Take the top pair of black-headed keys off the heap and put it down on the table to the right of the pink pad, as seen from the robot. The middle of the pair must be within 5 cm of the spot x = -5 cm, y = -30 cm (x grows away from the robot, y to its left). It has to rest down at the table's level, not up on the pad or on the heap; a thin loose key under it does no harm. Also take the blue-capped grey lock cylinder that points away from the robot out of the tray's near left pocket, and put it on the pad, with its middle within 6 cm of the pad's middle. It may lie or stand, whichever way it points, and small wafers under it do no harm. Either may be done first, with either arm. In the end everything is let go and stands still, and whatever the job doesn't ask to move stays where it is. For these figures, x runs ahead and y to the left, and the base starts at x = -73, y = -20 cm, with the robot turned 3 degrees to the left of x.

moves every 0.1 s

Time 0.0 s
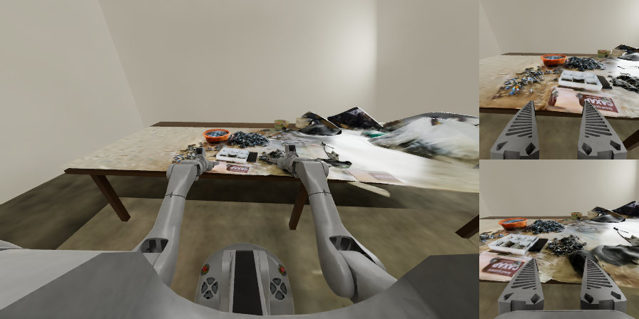C530 R566607442502542591600500498119e553588285 L450611441499545589600500501119e437589284 E500530

R500501494497497501500 L499500493497505500500 B500500499
R499502489494493502500 L499501487494510499500
R501500486492491502492 L495500483492512500491
R502500485491491501492 L494500482491512501491
R503500484491492500492 L493499481491511501490
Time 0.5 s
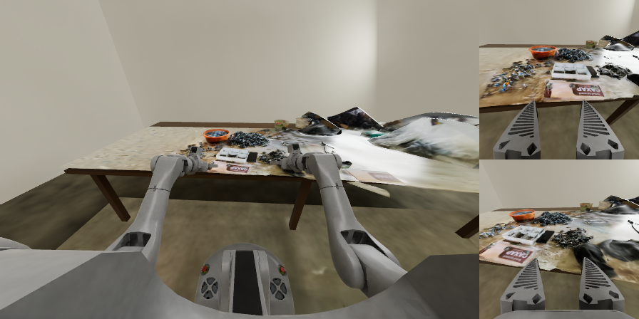C530 R565609436489553584599503511109e562587289 L450613433515556582599498483108e426584286 E500530

R503499483490492500500 L493498480491510502494
R502499482490491500492 L494499479491510503491
R502499482490491499494 L495499478490510503494
R503502482489492498492 L494499478490509504490
R505502481489493498495 L492499478490508504493
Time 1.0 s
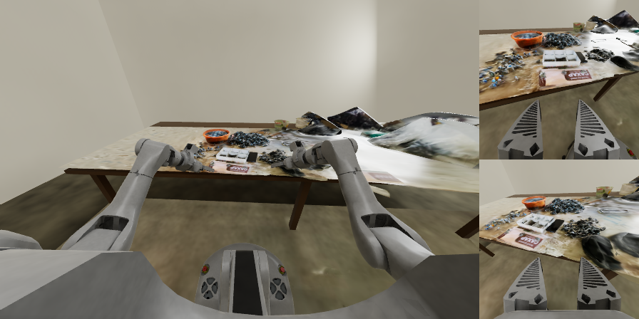C530 R562610427476565572596507526096e579580295 L450613422527569567594497466091e411571290 E500530

R512503478487493496491e574459514 L492500477490506505490
R517503474486493495494e568452515 L481500478490504507494e453436506
R521500475486493494492e558448516 L480500475489504508490e462434508
R524496479487495493495e545448516 L476497476489503509494e471435509
R524490488491497493491 L475492481491500509490
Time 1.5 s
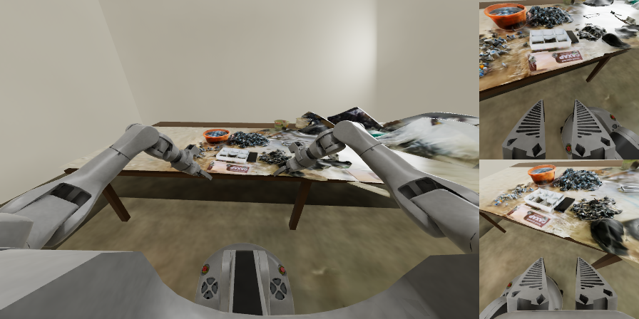C530 R563615414473582551592508537081e602562301 L449617408526583549590498457073e395546295 E500530

R514490489492496494494 L481490484493500508493
R507493485491495495491 L485492482493499508489
R507490486492496495494 L487492481492498508493
R506490486492496494491 L487491482492498508489e502458513
R505490486492497494494 L488489484493497508493
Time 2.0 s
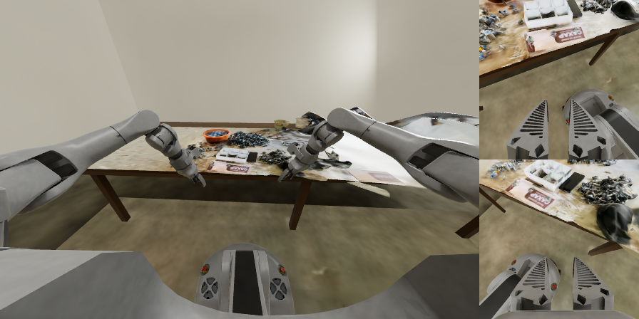C530 R565618402478592532589506545065e608544308 L445618395513593534590503457054e394527301 E500530

R503488487492497494491 L489488486494495508489
R504490487492497493494 L492492482492495508493
R500488487492497493490 L493494480491495508489
R498488487493497493494 L494493482492494508493e513469515
R497489489494497494491 L495493484493494507489e514463513
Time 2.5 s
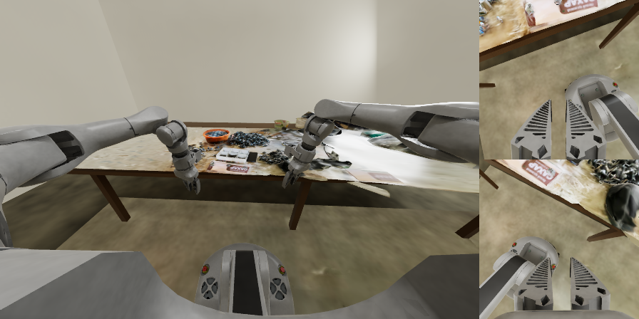C530 R567619391489598514587502548048e605527315 L441620381497599516593509464034e399515308 E500530

R497492490494498495494 L496487492496494506493
R496493491495499496500 L498487496497495505500
R496493497498499498500 L500489501499497502500
R498495497498499498494 L500491501500498501492
R500499493497499497493e492484504 L499497494497497502492e510483504
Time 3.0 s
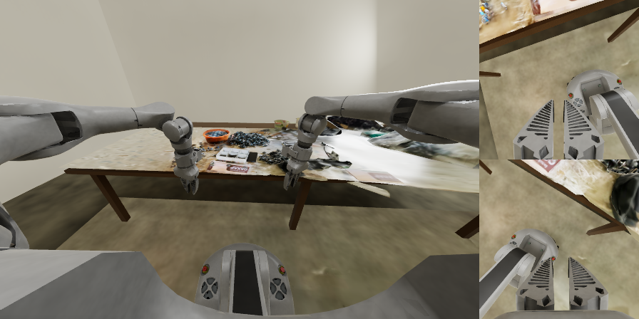C530 R567618386496600506587501550038e600520318 L439618376489599509594513470022e404504312 E500530

R498497494497499498500e492483504 L499498494497498502500e512482506
R495494500499499499500 L502493500499498501500
R496496500499500499500 L502495498499498501500
R498499496498500498500 L499498496498498502500
R501499494498500498500e493486503 L499499495498498502500e513484504
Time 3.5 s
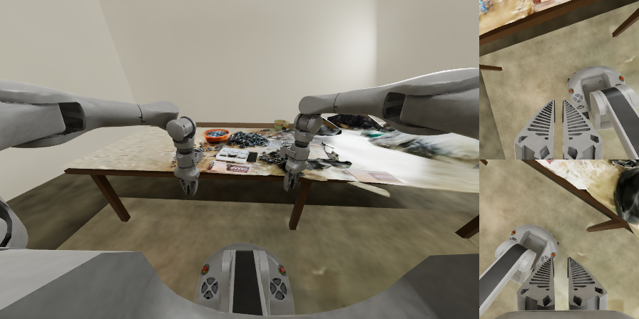C530 R567618384499600501586500551036e597515320 L439618373486599504595515472019e408499314 E500530

R500499495498499498500e494482502 L499499497498498502500e513482504
R495493504 L503493504
R494495504 L503496503
R497499502
R498499502
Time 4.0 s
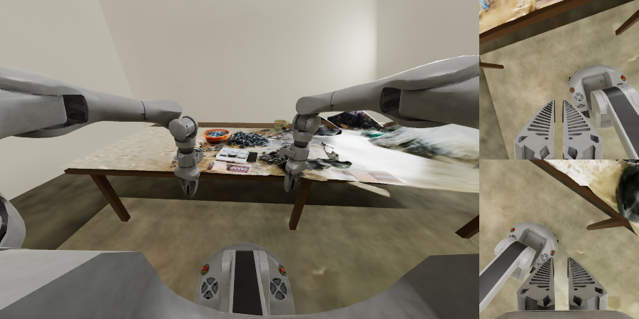C530 R566618383501600500586499552036e595512321 L439617373484599503595516473019e412495315 E500530

hold
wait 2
B505499500
B510499500
B515498500
B519497500
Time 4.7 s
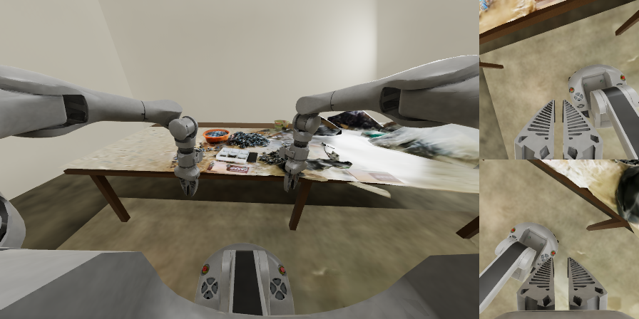C530 R566618383500600501586500551036e595511321 L439617373485599503595516473019e412495315 E500530

B521496500
B521496499
B521495500
B521495500
B521495500
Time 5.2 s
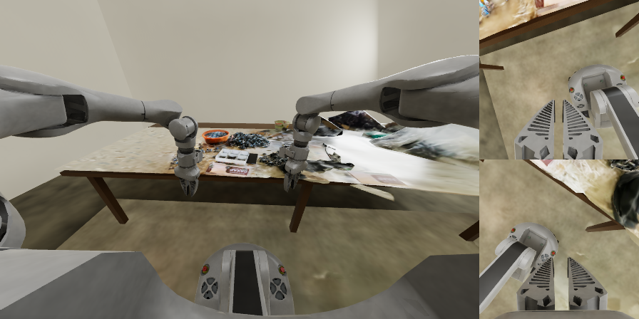C530 R566618383500600501586500551036e595511321 L439617373485599503595516473019e412495315 E500530

B521495500
B521495500
B521495500
B521495500
B521495500
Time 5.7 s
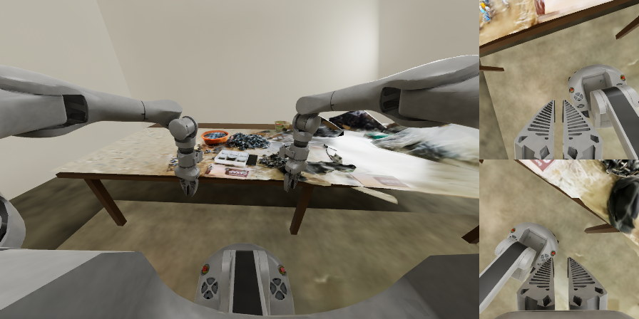C530 R566618383500600501586499551036e595511321 L439617373485599503595516473019e412495315 E500530

B522495500
B522495500
B522495500
B522495500
B521495500
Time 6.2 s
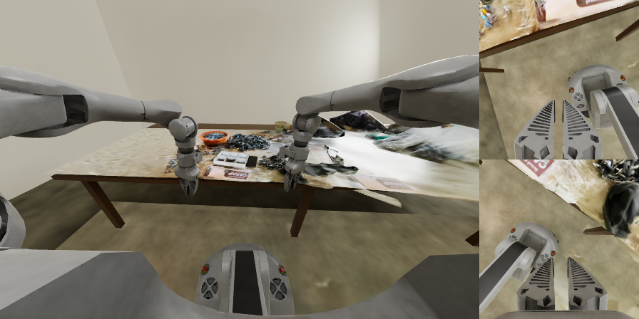C530 R566618383500600501586499551036e595511321 L439617373485599503595516473019e412495315 E500530

B521495500
B521495500
B521495500
B521495499
B521495500
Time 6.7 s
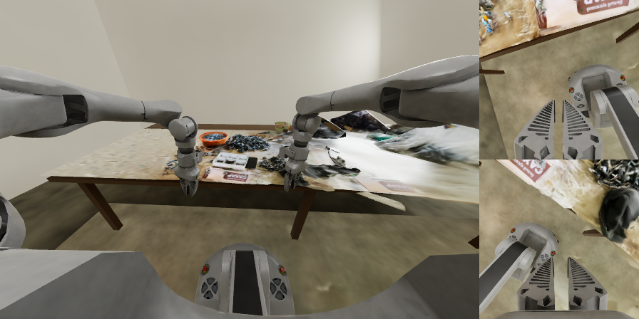C530 R566618383500600501586499551036e595511321 L439617373485599503595516473019e412495315 E500530

B521495500
B521495500
B521494500
B522494500
B522494500
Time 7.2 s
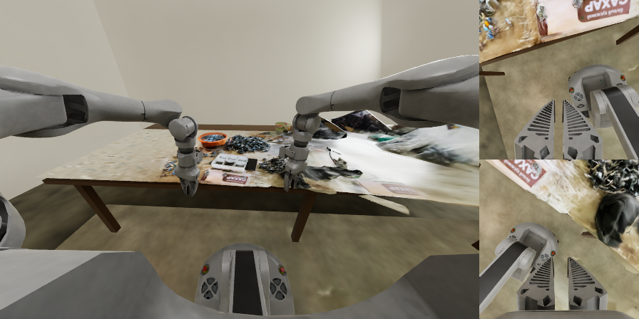C530 R566618384500600501586499551036e595511321 L439617373485599503595516473019e412495315 E500530

B522495500
B522495500
B521495500
B521495500
B521495500
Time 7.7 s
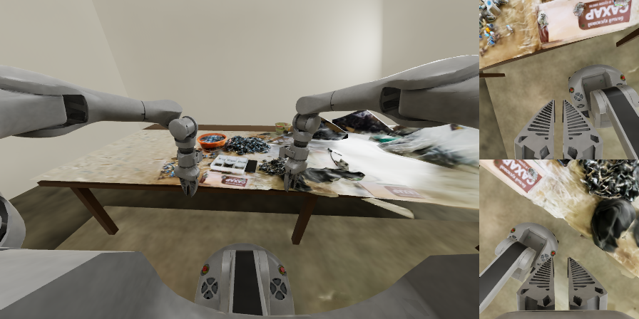C530 R566618384500600501586499551036e595511321 L439617373485599503595516473019e412495315 E500530

B521495500
B521495500
B521495500
B521495500
B521495500
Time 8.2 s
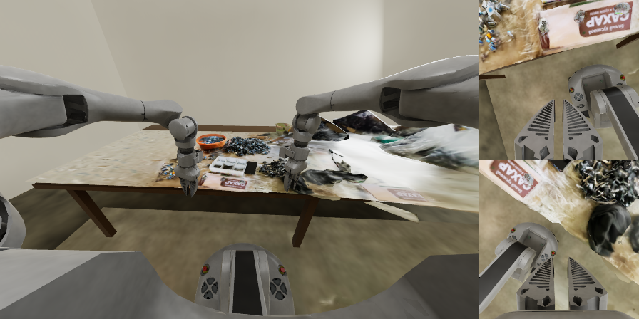C530 R566618384500600501586499551036e595511321 L439617373485599503595516473019e412495315 E500530

B521495500
B521495500
B522495500
B522495500
B522495500
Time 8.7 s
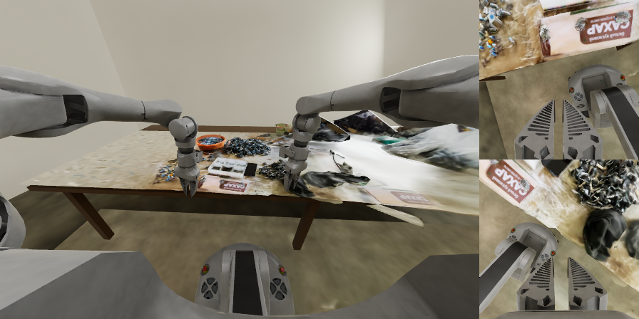C530 R566618384500600501586499551036e595511321 L439617373485599503595516473019e412495315 E500530

B521495499
B521495500
B521495500
B521495500
B521494500
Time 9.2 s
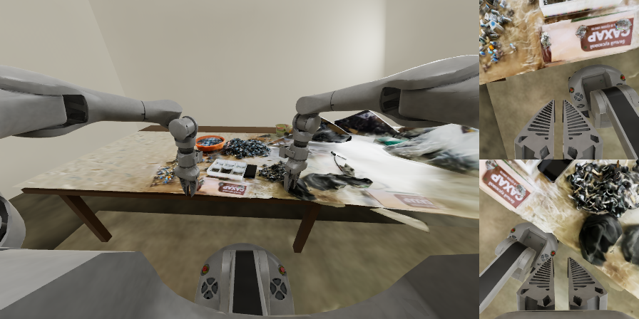C530 R566618384500600501586499551036e595511321 L439617373485599503595516473019e412495315 E500530

B521494500
B521494500
B521495500
B522495500
B522495500
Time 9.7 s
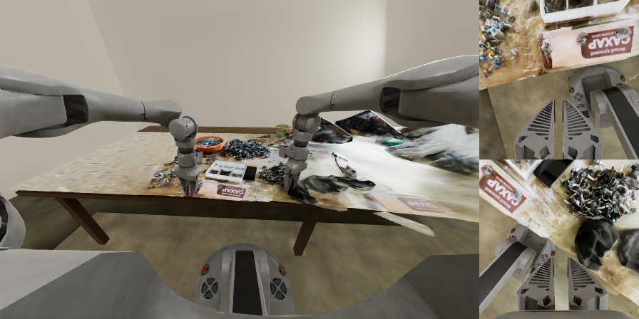C530 R566618384500600501586499551036e595511321 L439617373485599503595516473019e412495315 E500530

B522495500
B522495500
B521495500
B521495499
B521495500
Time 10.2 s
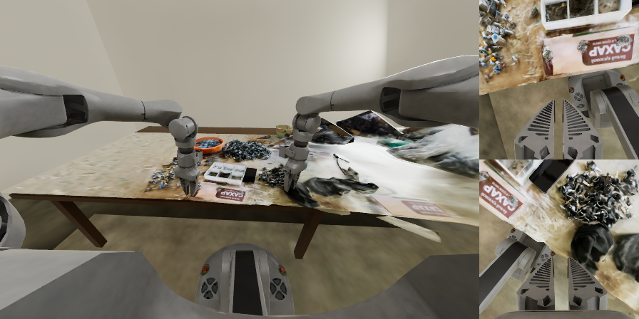C530 R566618384500600501586499551036e595511321 L439617373485599503595516473019e412495315 E500530

B521495500
B521495500
B521495500
B521495500
B521495500
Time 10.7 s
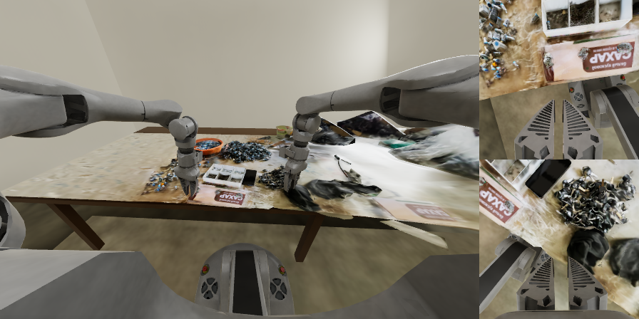C530 R566618384500600501586499551036e595511321 L439617373485599503595516473019e412495315 E500530

B521495500
B522495500
B522495500
B522495500
B521495500
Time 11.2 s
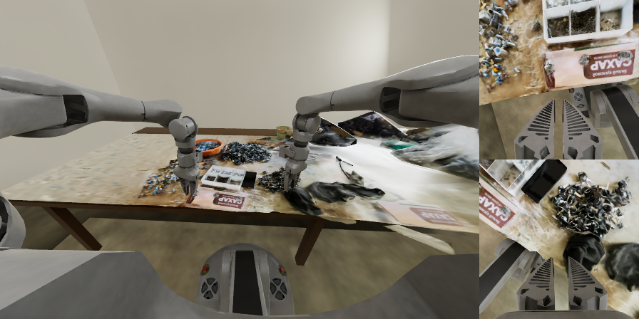C530 R566618384500600501586499551036e595511321 L439617373485599503595516473019e412495315 E500530

B521494500
B521494500
B521494500
B521495500
B521495500
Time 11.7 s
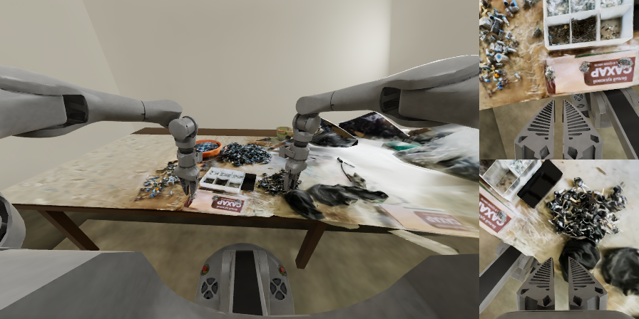C530 R566618384500600501586499551036e595511321 L439617373485599503595516473019e412495315 E500530

B521495500
B521495500
B522495500
B522495500
B522495500
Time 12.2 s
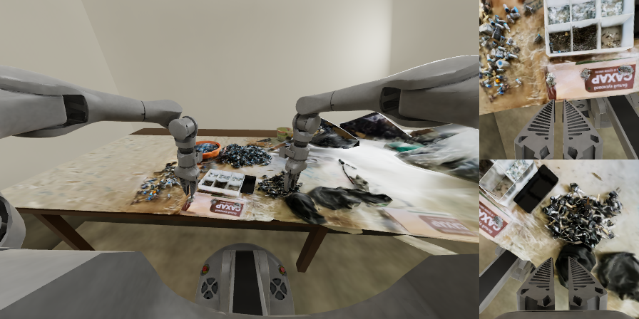C530 R566618384500600501586499551036e595511321 L439617373485599503595516473019e412495315 E500530

B522495500
B521495500
B521495500
B521495500
B521495500
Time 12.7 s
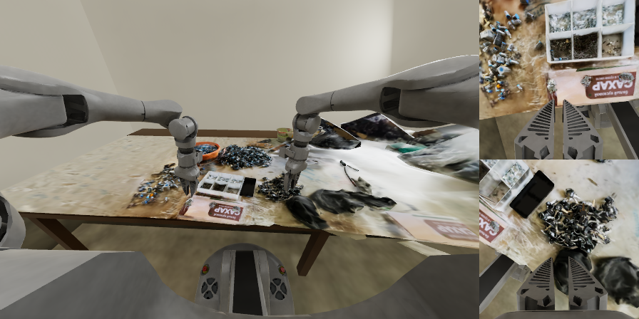C530 R566618384500600501586499551036e595511321 L439617373485599503595516473019e412495315 E500530

B521495500
B521495500
B521495500
B521495500
B521495500
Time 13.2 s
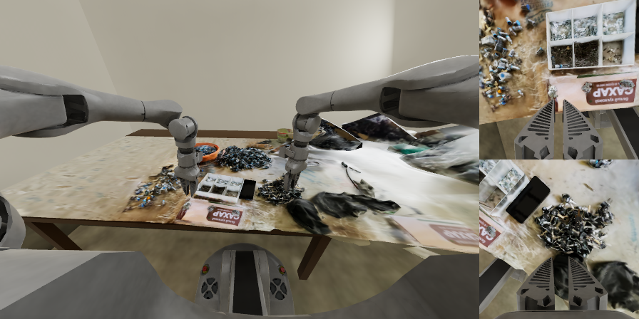C530 R566618384500600501586499551036e595511321 L439617373485599503595516473019e412495315 E500530

B522495499
B522494500
B522494500
B521494500
B521495500
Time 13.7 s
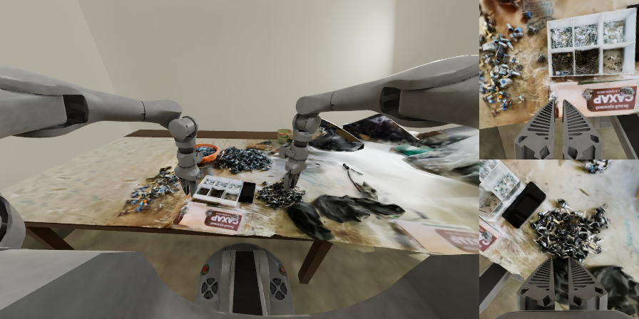C530 R566618384500600501586499551036e595511321 L439617373485599503595516473019e412495315 E500530

B521495500
B521495500
B521495500
B521495500
B521495500
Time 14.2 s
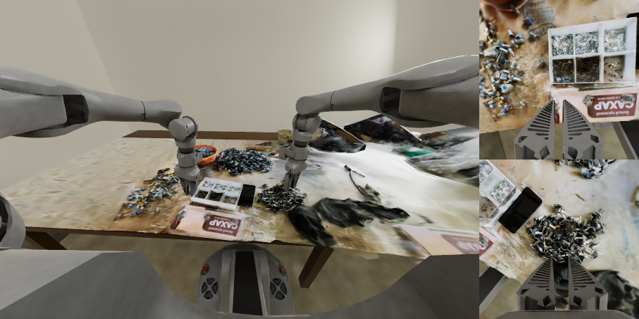C530 R566618384500600501586499551036e595511321 L439617373485599503595516473019e412495315 E500530

B521495500
B522495500
B522495500
B522495500
B522495500
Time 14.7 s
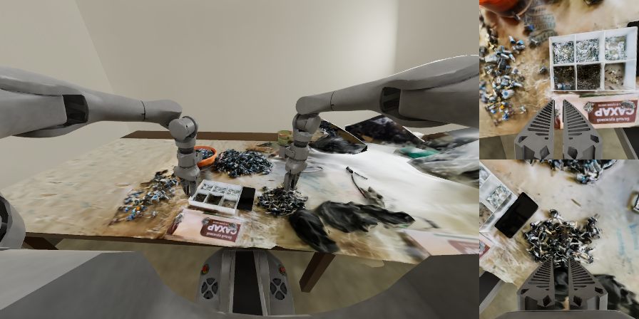C530 R566618384500600501586499551036e595511321 L439617373485599503595516473019e412495315 E500530

B516496500
B511496500
B506497500
hold
hold
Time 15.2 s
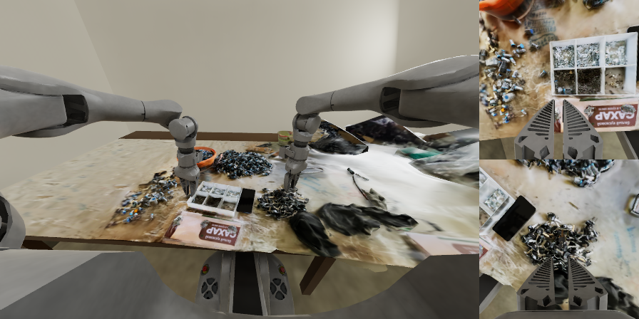C530 R566618384500600501586499551036e595512321 L439617373485599503595516473019e413495316 E500530

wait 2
R498505505500501500500 L500507505501499503500
R495510510500502500500 L500515511502499507500
R493517513500503501500 L500524515503498510500
R492519513499503501500e478506509 L500526515503498511500e539503519
R493518512e477504508 L500523513502499510500e541500517
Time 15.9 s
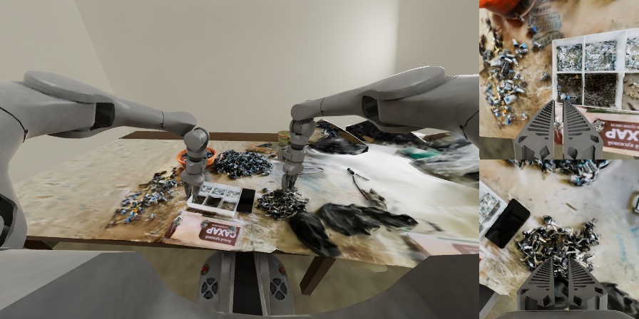C530 R565624389500600500588500547036e589515324 L438627378471596505593529477019e423497321 E500530

R491506511 L505507514503500505500
R495507506501500500500 L504508507502500503500
R499513501 L500513502501500503500e518500505
R498514500 L498514501500500503500e521498505
R498511499e494498501 L502507505
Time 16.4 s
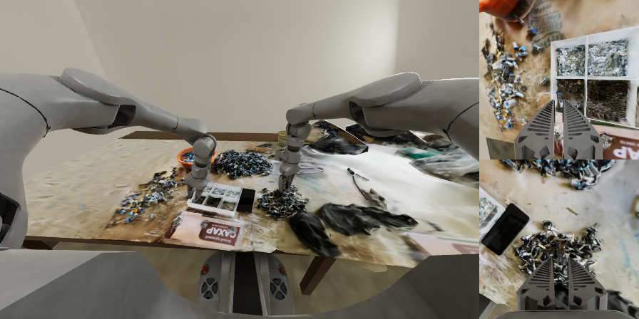C530 R563628391500600500588500547036e584516325 L438632381466594508591535478019e433497325 E500530

R499510499e495496501 L503505504501500501500
R494503504 L500507501e517497503
R495503502 L499508501500500502500e520496503
R497505500500501501500 L503502505
R497507499 L503504503501500501500
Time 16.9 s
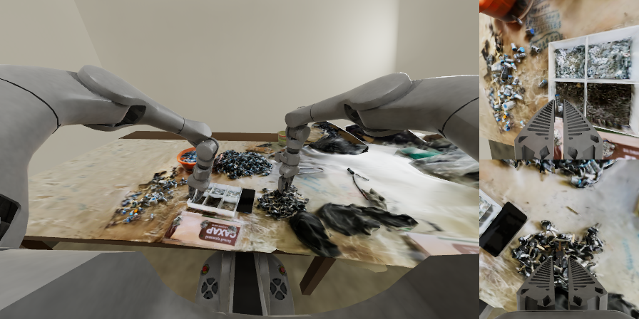C530 R563630392500600501588500547036e583516326 L439635382464593508590537478019e439497326 E500530

R498507499e494498501 L500505501e513498501
R498505499e495497501 L500504499e512497501
R495498502 L503498503
R495498501 L502499501
R496499500
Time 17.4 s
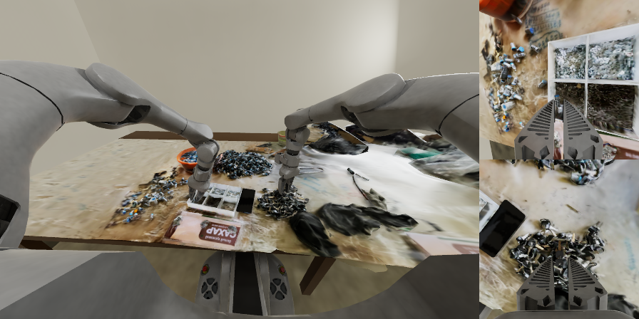C530 R563631392500600501588500547036e582515326 L438636382463592509590538478019e442497326 E500530

R497499500
R498499500
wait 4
L499502500
L497503500500500501500
L496504501
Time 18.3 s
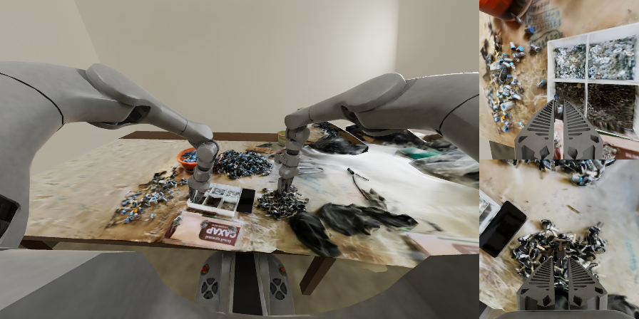C530 R562631392499600501588500547036e582515326 L438637382463592508590538479019e443497326 E500530

L497505501
L497506501e510501501
L497504501e510500501
L501501503
L501502502
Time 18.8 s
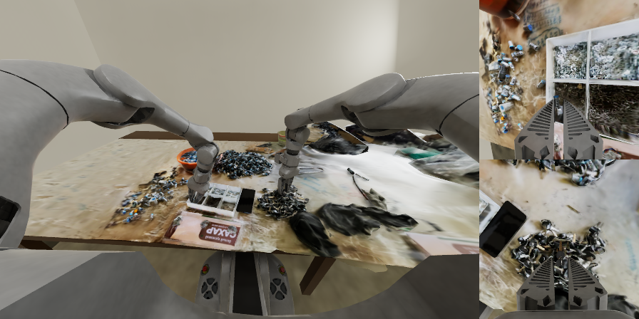C530 R562631392499600501588500547036e582515326 L437639382462592508590539479019e445498327 E500530

L500504501
L500504500
L500500500
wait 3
L503501499500500498500
L506501498499500496500
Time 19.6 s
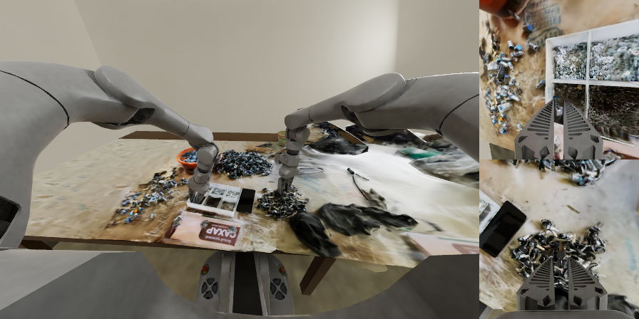C530 R562631392499600501588500547036e582515326 L438639382463593508590538479020e444498327 E500530

L510501498498500492500
L513500497497500489500
L514500496497500486500
L513500496496500486500
L509500495497500490500
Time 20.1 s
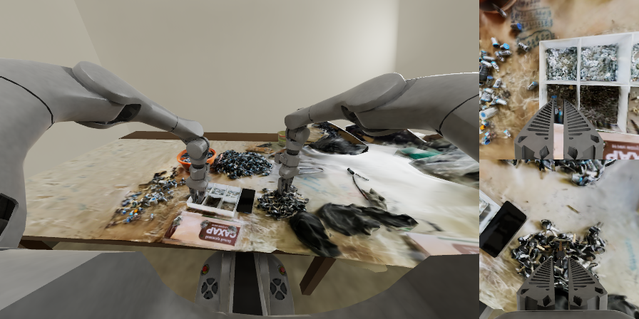C530 R562631392499600501588500547036e582515326 L443639382481598504596519478021e438496325 E500530

L505499496498500493500
L503497496498500493500
L500497497498500495500
L494498501
L493499503500500499500
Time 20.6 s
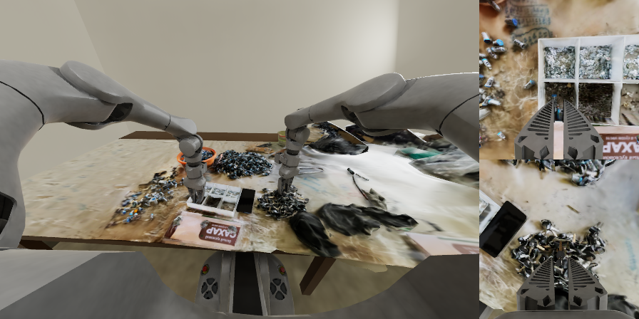C530 R562631392499600501588500547036e582515326 L443638381489599502597511477021e434496325 E500530

L496500502e493503499
L498500500
L497501499
L497501499
L498500500
L498500500
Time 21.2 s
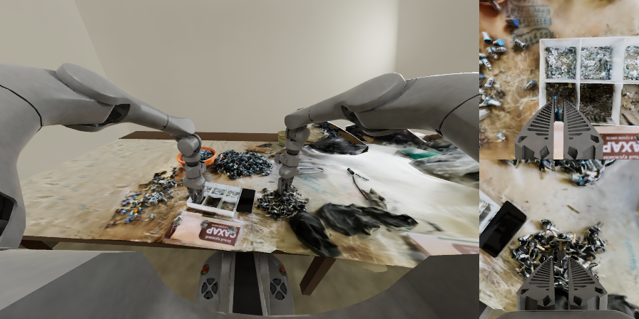C530 R562631392499600501588500547036e582515326 L443638381490600502597510478021e432497324 E500530

hold
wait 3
R499502502500499499500
R498503504
R499505502499498499500
R503506498
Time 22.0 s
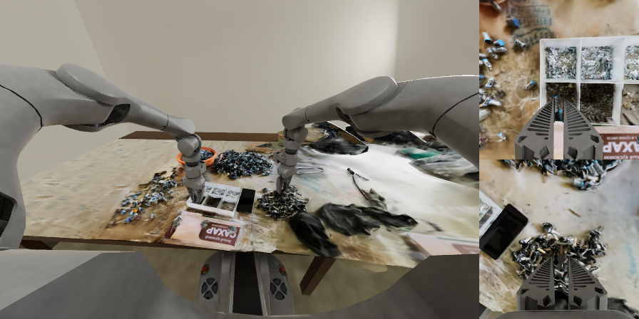C530 R561631394499600501588500548036e580516326 L442638381490599502597510477021e432497324 E500530

R503507497
R504507497
R504506498e497498501
R504506498e497497501
R498501502
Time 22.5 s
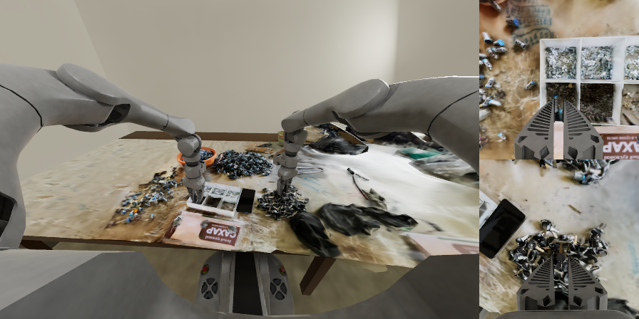C530 R562634393500600500588500548036e579517327 L442638381490599502597510477021e432497324 E500530

R499501501
R501503500
R502504499
R502505499
R502506498
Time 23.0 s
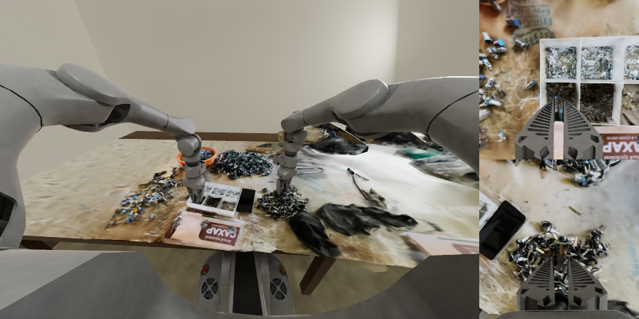C530 R561634394500600501587500548036e578517327 L442638381490599502597510477021e432497324 E500530

R502506498
R502506498
R500500500
hold
R502501499
